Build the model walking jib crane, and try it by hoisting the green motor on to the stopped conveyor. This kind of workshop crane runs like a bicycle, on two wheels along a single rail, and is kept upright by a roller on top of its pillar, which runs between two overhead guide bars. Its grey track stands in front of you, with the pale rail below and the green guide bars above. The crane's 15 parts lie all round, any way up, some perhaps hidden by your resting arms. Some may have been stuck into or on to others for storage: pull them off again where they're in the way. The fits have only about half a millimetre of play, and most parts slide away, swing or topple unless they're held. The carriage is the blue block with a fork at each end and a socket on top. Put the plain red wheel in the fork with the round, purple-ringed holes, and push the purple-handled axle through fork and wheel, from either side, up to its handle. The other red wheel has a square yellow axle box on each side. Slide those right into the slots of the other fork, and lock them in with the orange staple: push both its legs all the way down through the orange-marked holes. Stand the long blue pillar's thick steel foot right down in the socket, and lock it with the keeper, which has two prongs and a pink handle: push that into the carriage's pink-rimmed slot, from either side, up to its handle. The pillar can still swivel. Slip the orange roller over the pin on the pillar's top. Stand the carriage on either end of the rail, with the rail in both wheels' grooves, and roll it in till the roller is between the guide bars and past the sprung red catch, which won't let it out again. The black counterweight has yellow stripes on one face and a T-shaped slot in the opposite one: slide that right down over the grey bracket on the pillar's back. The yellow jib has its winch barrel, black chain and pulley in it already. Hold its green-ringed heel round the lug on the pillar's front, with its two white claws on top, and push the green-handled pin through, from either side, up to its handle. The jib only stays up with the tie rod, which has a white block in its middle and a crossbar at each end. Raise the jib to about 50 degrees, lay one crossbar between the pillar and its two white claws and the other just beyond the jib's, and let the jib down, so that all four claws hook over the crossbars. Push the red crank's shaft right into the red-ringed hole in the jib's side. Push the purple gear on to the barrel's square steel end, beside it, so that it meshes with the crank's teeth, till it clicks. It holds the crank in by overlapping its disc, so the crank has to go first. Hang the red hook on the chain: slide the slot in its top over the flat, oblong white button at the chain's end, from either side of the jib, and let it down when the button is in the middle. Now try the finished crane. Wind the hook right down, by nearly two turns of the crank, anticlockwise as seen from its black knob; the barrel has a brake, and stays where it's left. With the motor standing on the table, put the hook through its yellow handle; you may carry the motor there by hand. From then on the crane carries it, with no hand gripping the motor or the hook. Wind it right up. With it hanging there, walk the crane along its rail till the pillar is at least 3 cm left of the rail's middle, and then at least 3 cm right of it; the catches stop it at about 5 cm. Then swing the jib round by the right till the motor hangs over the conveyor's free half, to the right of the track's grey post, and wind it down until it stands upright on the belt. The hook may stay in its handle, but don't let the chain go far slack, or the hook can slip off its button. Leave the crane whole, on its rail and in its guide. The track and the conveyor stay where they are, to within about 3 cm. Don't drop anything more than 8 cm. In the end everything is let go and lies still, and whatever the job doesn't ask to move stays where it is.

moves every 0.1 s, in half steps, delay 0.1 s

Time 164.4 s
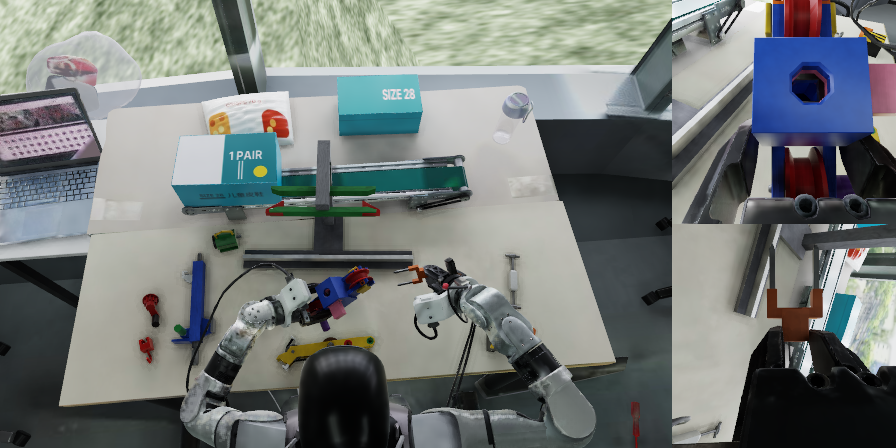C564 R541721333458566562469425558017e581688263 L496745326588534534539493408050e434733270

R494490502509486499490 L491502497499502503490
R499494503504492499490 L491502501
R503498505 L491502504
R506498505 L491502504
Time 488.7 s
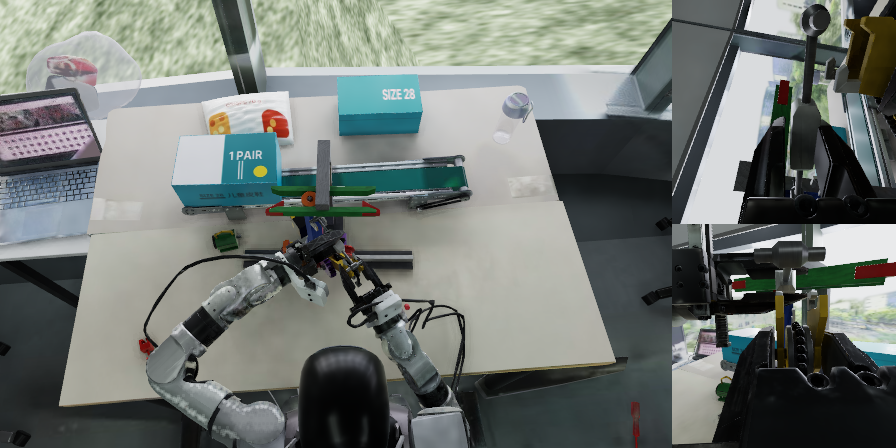C564 R501705331448469580584501555028e549744266 L501695341583500556509599487015e429700283

L501502504
hold
hold
hold
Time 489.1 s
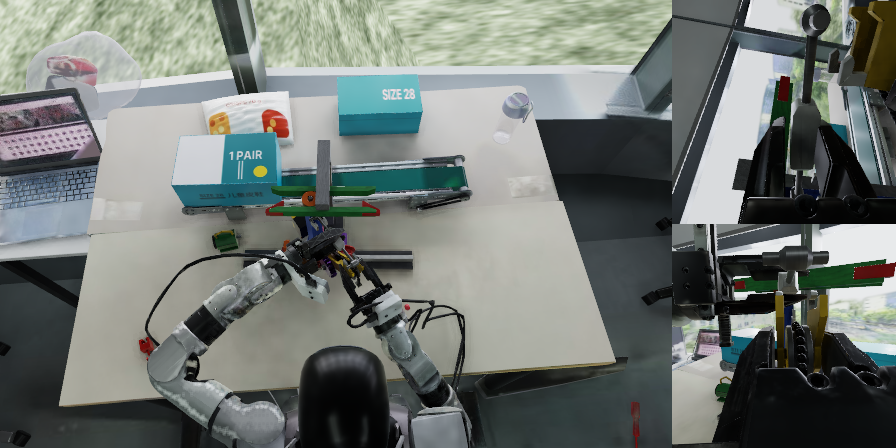C564 R501705331448469580584502555028e550743266 L500695342583500556509599487015e429700284

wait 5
L500502500
L499506503498502501490
L499510503
L501512502
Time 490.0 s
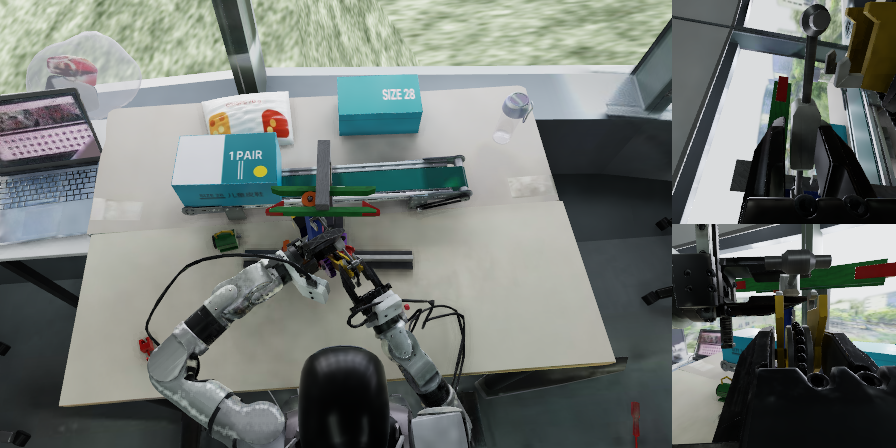C564 R501705331448469580583502555028e550743266 L501696342583500556509599487015e429700284

L499514503
L499514503
L498514501
L498514501
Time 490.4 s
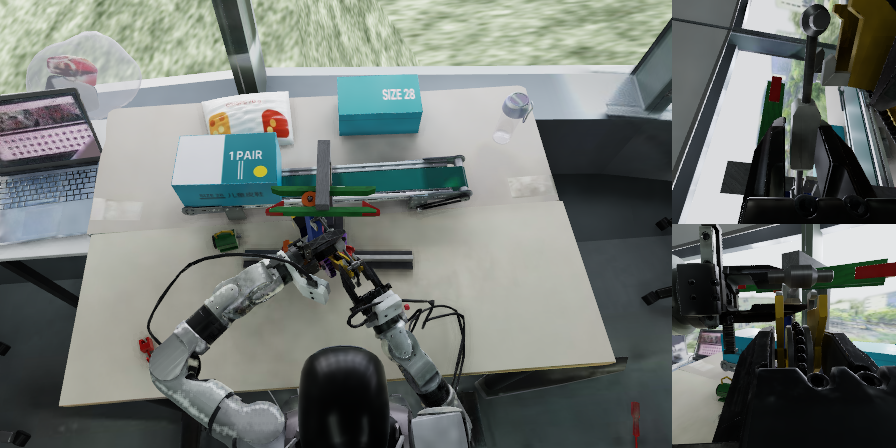C564 R501705331448469580583502555028e550743266 L501698342583500555508599487015e429701284

L498514501
L500514500
L500516500
L500518500
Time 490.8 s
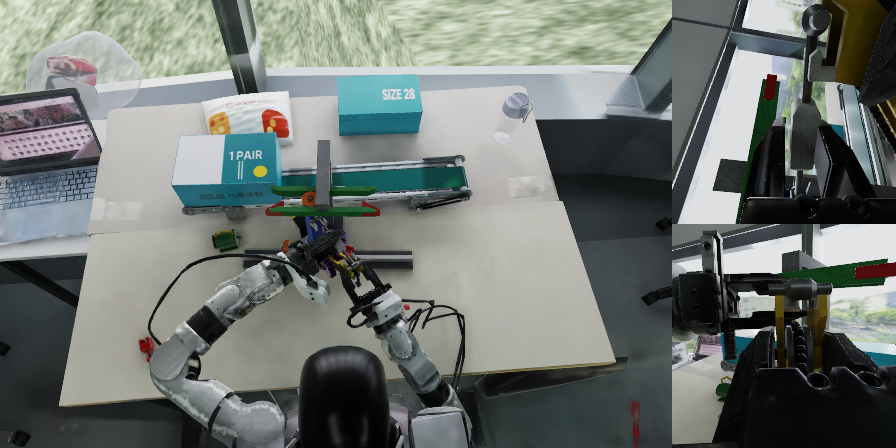C564 R501705331448469580583502555028e550743266 L501699342583500556509599487015e429702284

L499514498
L499506498
L500504500
L498504501
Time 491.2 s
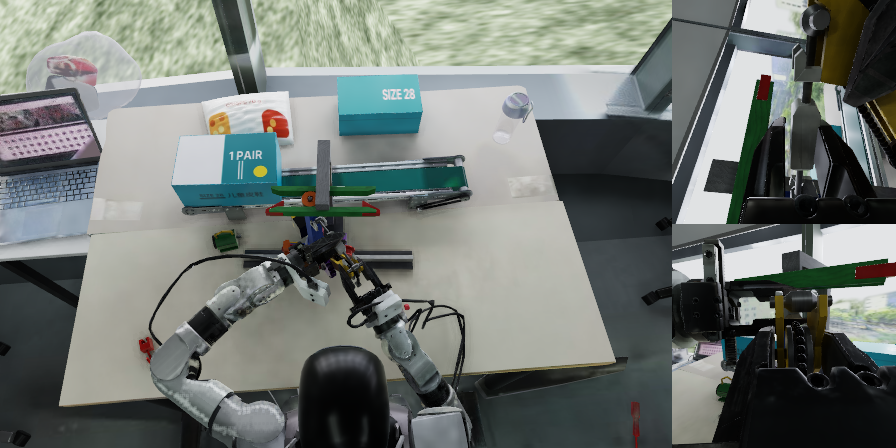C564 R501705331448469580583502555028e550743266 L501700342583500555509599487015e429702284

L498504501
L497504499
L498504501
L498504501
L498504501
L498504501
L497504499
L497504499
L500504500
L498504501
L497504499
L499504498
L500504500
L498504501
L497504502
L498504501
L499504498
L499504498
L499504498
L497504502
L497504502
L497502502498500501532
L500500500498502501532
L500500500497502499525
L500500500499500498506
hold
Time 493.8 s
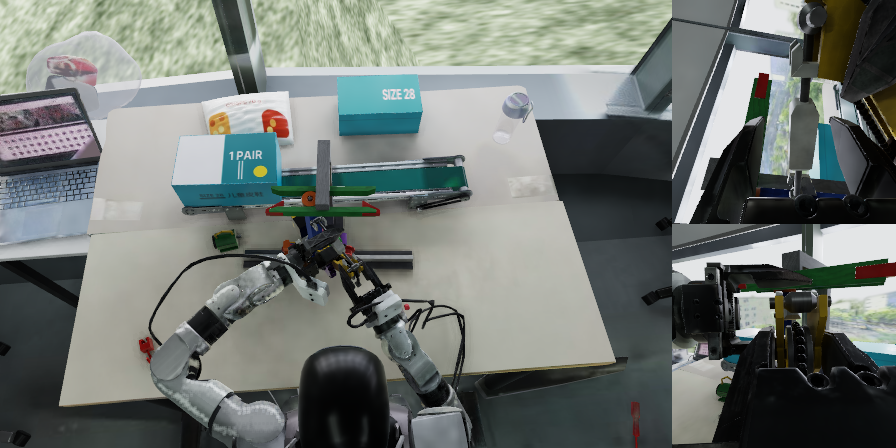C564 R501705331448469580583502555028e550743266 L501701342583501555508599486046e429702284

hold
hold
hold
R502504496504500502500
R504508492506500505500
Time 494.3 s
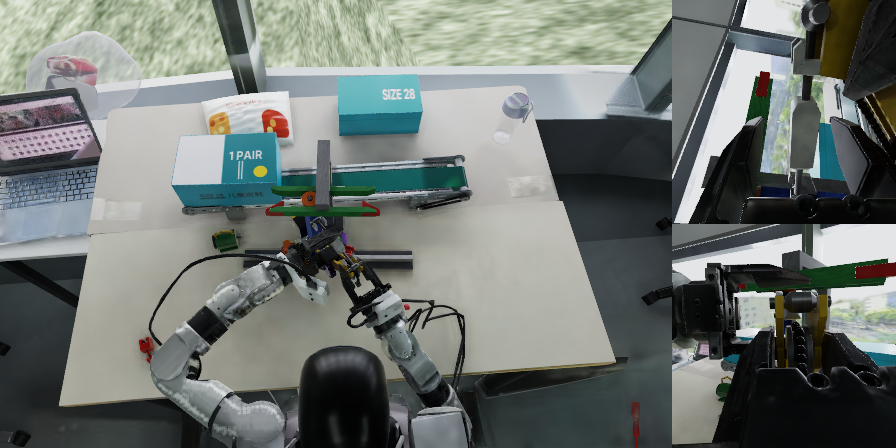C564 R501705331448469580583502555028e550744266 L500701342583500556509599486046e429702284

R506510488509500506500
R506510488511500505500
R504506492507500503500
R504506492507500503500
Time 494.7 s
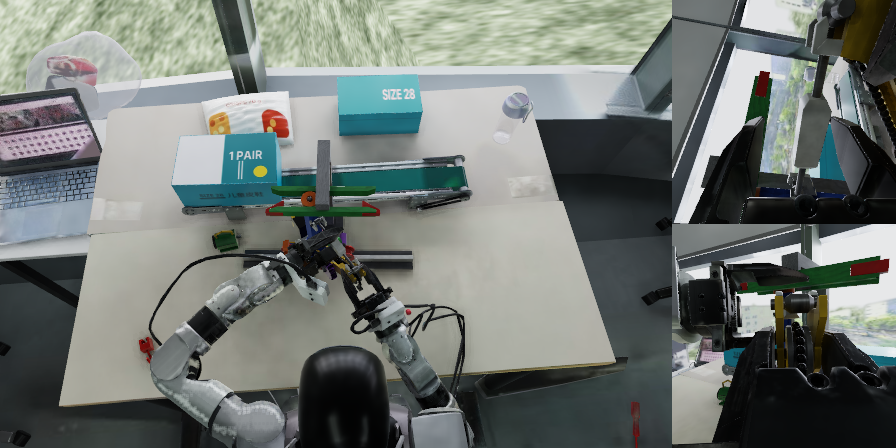C564 R502706330449464578583502556028e550744262 L500701342583501556509599486046e429702284

R506508491508500504500
R504506492508500504500
R504506492508502504500
R505508489508502504500
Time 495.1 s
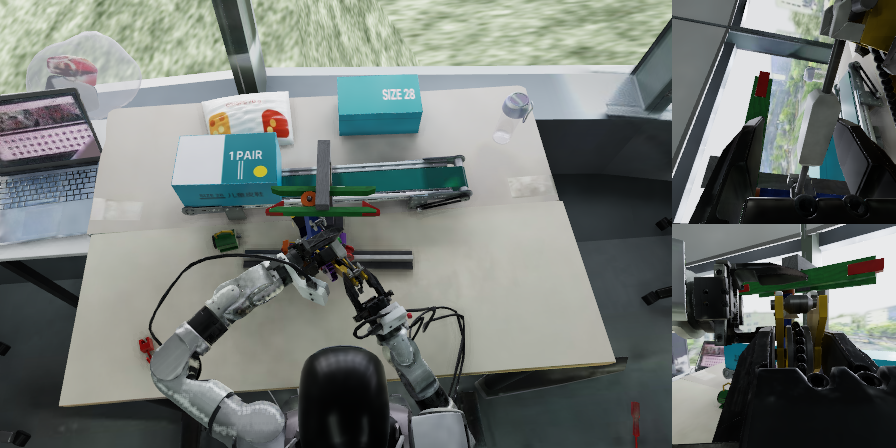C564 R503708328450459576583502556028e550744259 L501701342583500556509599486046e429702284

R504508492507502503500
R502504496
hold
hold
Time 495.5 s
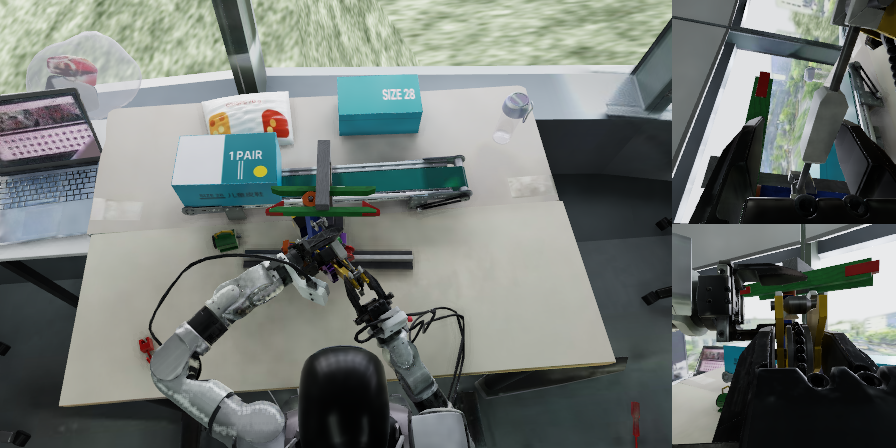C564 R503708328450456575583502556028e550744257 L501701342583500555509599486046e429702284

hold
R501504497500500500490
R502506496
R502504496500500500522
R501504497500500500522
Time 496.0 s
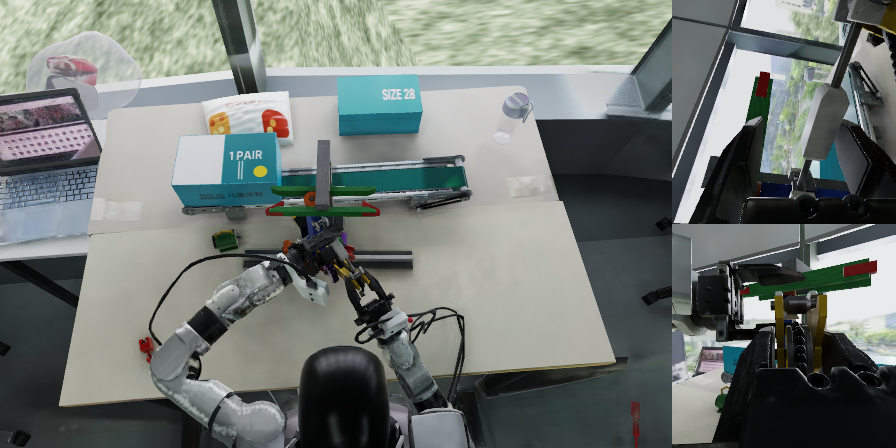C564 R504708327451455575583501556031e550744257 L501701342583500555509599486046e429702284

R499510503496502498515
R501512504
R501514504493502497500
R501514504493502497500
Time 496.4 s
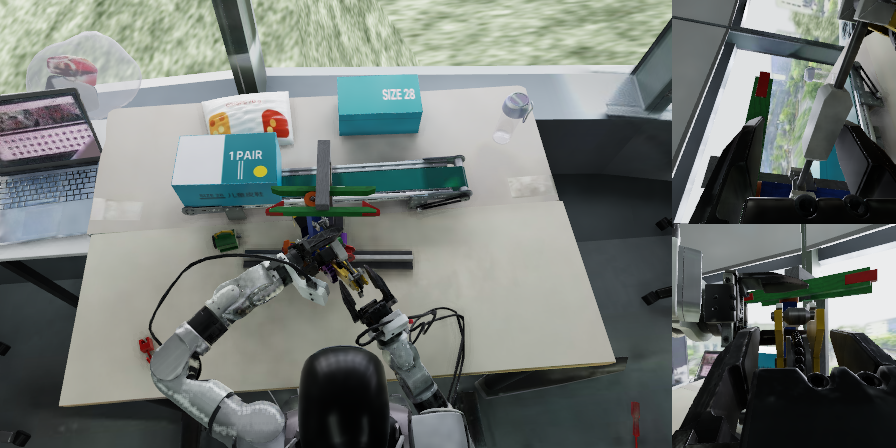C564 R503707326451454574583501556050e550744257 L501701342583500555509599486046e429702284

R501512504
R501514504
R501514504
R501514504
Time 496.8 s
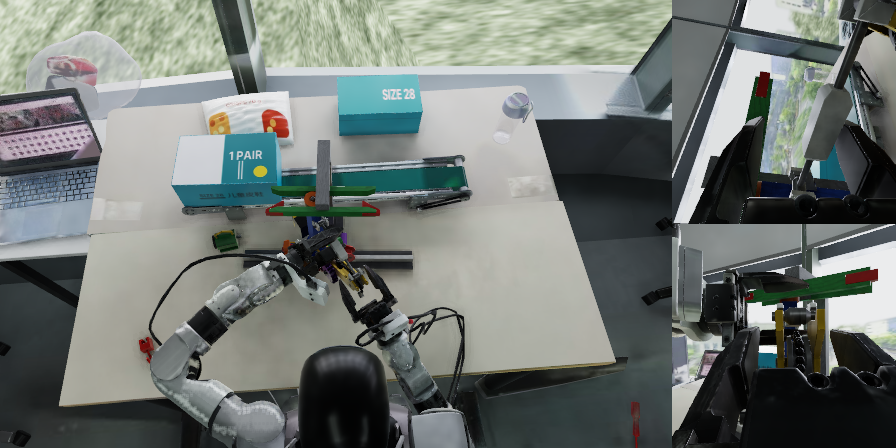C564 R503707326451454574583501556050e550744257 L501701342583500555509599486046e429702284

R501512504
R502512506
R501510504
R501508504
R501508504
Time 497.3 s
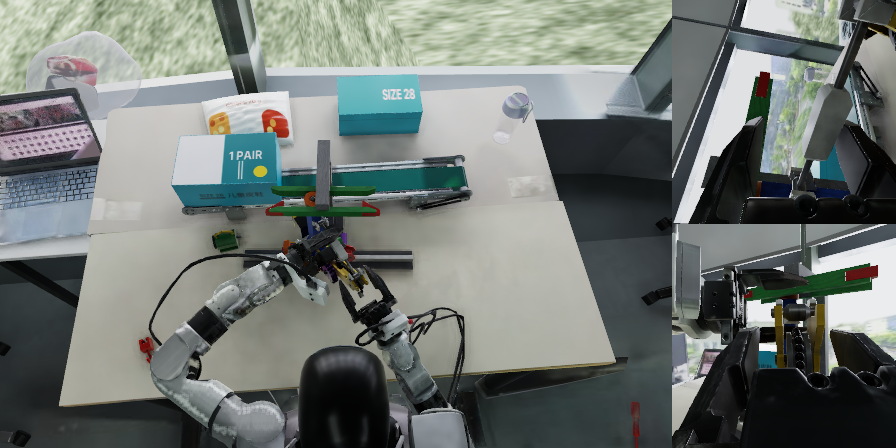C564 R503708327451455574583502556050e550744256 L501701342583500555509599486046e429702284

R501508504
R501508504
R501508504
R501508504
R501508504
R501508504
R501508504
R501506502
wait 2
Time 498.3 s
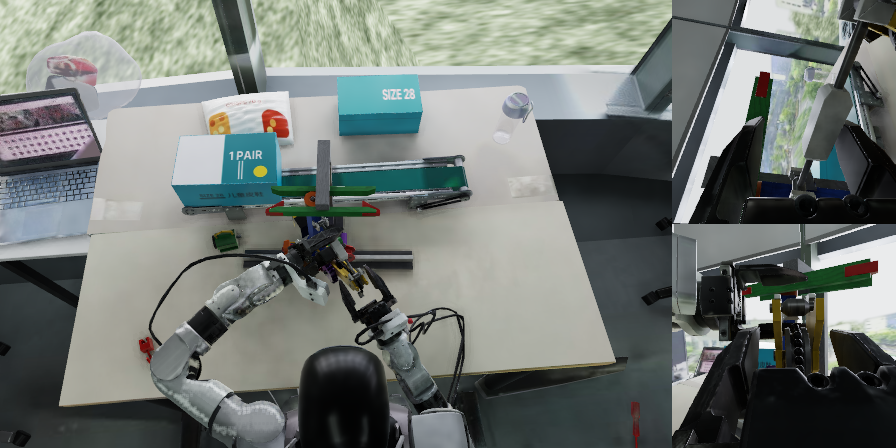C564 R503709327451456575583502556050e550744255 L501701342583500555509599486046e428702283

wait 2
R506502488 L474500484
R514506478 L448500468497498499500
R511500478 L453498467
R520498469506498498500 L452496473491492494500
R529500458508498497500 L439500479485484489500
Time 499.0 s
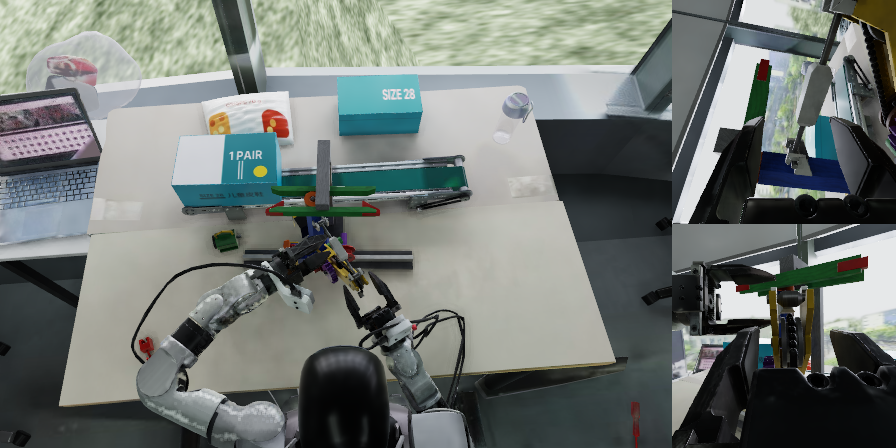C564 R506710324451457576584503555050e552743252 L493701338582502557509598484046e425700277

R528498463506498498500 L445502487485484489500
R535484476514498495500 L453500491481482486500
R545480484520498491500 L447502498477476484500
R553482492523500487500 L437508504473468485500
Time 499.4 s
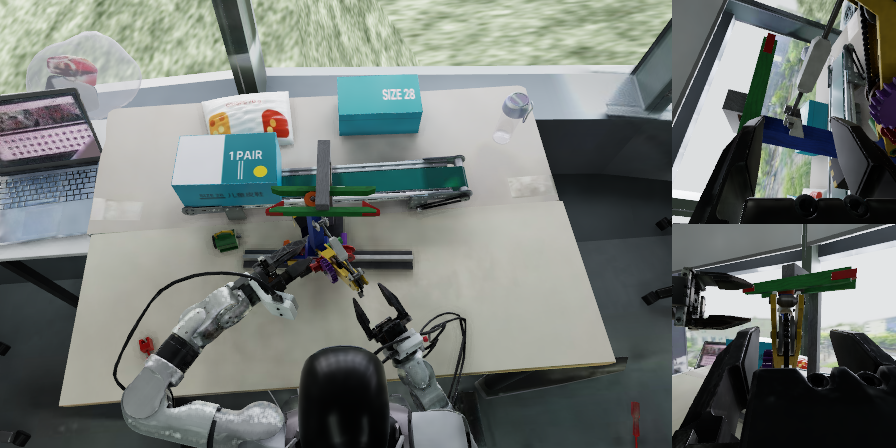C564 R511710319448456573583496556050e556741246 L483702336575503566517596476046e423696268

R552482501523502484500 L441512507469468483500
R547480509523502484500 L440516508469468483500
R547478511523502484500 L439518506469468483500
R542480512523502484500 L439522503469468483500
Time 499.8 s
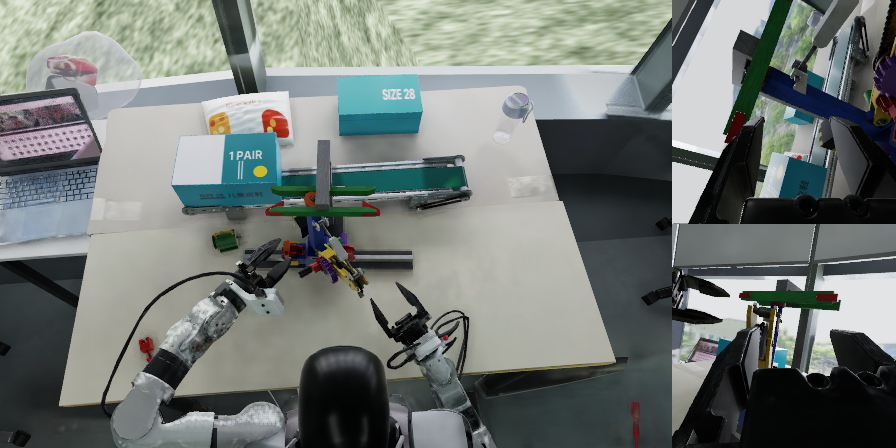C564 R518708319443452567581480555050e562738247 L472702337562509578531588465046e423690261

R541482513523504484500 L439522503467466484500
R538482513523504484500 L438526502467466484500
R535484512523504484500 L436528498467466484500
R532484512522502482500 L436530496469466483500
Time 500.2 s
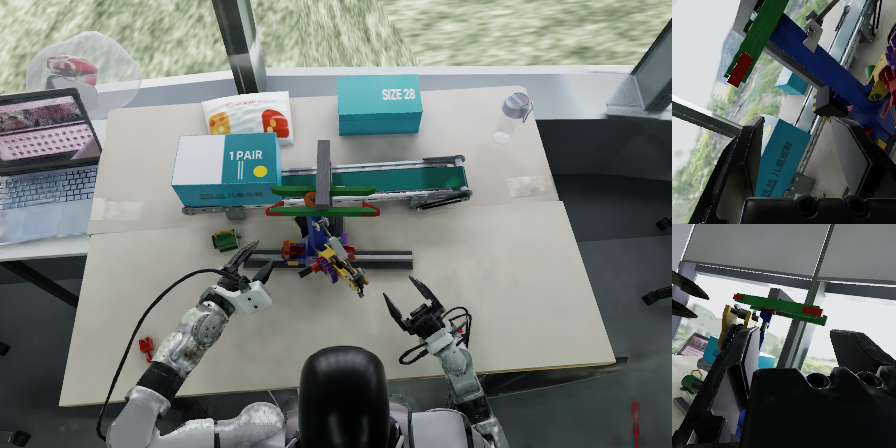C564 R524705321438449560578463550050e565736251 L461705337546519587549576457046e424686255

R529486514522502482500 L435532494467464484500
R526488513522502482500 L435534491467464484500
R525488512523504484500 L434536490468464486500
R524488510523504484500 L435536487468466486500
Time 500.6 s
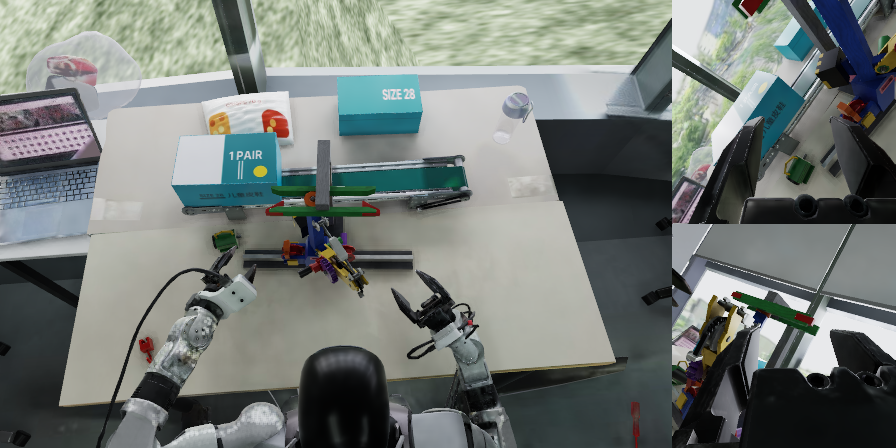C564 R527703323432449553573449545050e566735256 L451709336530531590564563457046e426683251

R520490511524504481500 L434538485467466484500
R517492510525504480460 L431538482467464484500
R515494511525504480460 L427536482470462484500
R514494513524504481465 L429536481470464484500
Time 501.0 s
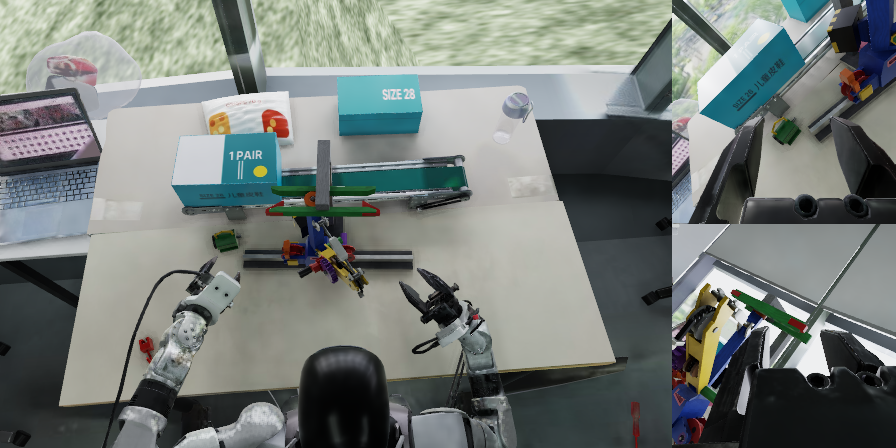C564 R529702324428449547568437538026e567735261 L443715333519544588576550459046e427681249

R512496511524504481484 L429536481471464486500
R510496510524504481500 L428538477468462486500
R507496510524504481500 L426540474468462486500
R505498511522504480500 L427536472469462487500
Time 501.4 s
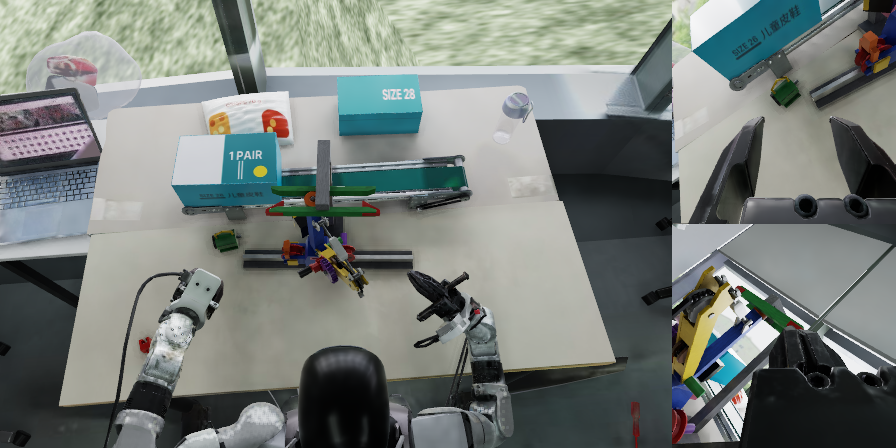C564 R529702326422452539560425527000e566734267 L431722329506560580589534469046e427681248

R504498509525506480500 L429536471471464486500
R501500509525506480500 L430540469468464486500
R500498510524504481500 L431540467470464484500
R495500511524504481500 L430540466471464486500e489516512
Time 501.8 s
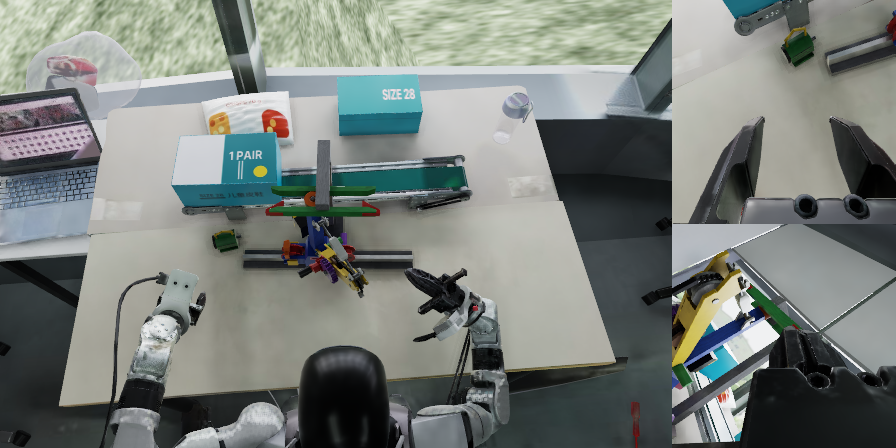C564 R528703327417456535552416517000e565733272 L422727325498571570595522480046e427681249

R492502510524504481500 L431540463471464486500e487518514
R490504510525504483500 L429548457466462487500
R485506510525504483500 L426556449465460488500
R480506509525504483500 L430552449466462487500
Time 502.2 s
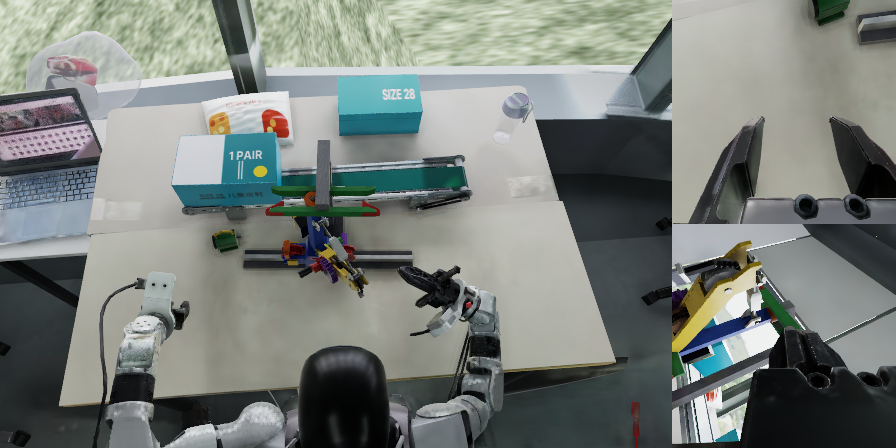C564 R525704328413461529542409505000e563733277 L413734320493583556599511496046e425684252

R480508509524504481500 L431548450469464487500
R477508509524504481500 L429550447469464487500
R474508508522504482500 L427548448470464489500
R485504506516504489500 L445530460479472495500
